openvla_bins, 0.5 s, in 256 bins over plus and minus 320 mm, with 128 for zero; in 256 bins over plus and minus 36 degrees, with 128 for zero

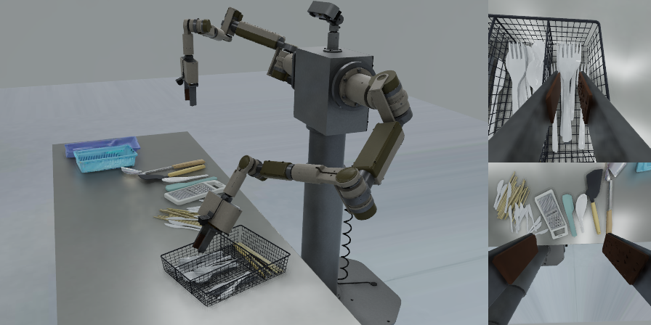R -220 -258 2156, 1 93 36, -31 -34 89, 84. L -139 263 1637, -49 87 -1, -60 -33 73, 21. Camera 878, 0 -94 -34

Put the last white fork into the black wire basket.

128 128 128 128 128 128 255 133 94 111 128 127 130 220
